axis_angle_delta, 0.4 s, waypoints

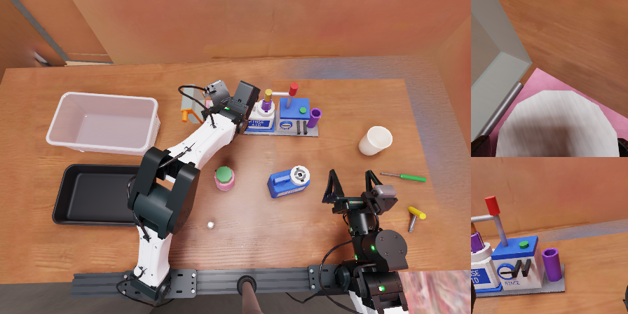R 241 -243 194, 100 1 -3, 0 -99 -16, 93. L 498 89 87, 63 32 -71, 45 -89 0, 72. Camera 68 36 801, 35 0 -94, -3 -100 -1

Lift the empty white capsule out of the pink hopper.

right position: 0.0 0.0 0.0
left position: 0.5 -0.1 -0.2; rotation: -0.02 0.24 -0.97 1.2; gripper: 7.3
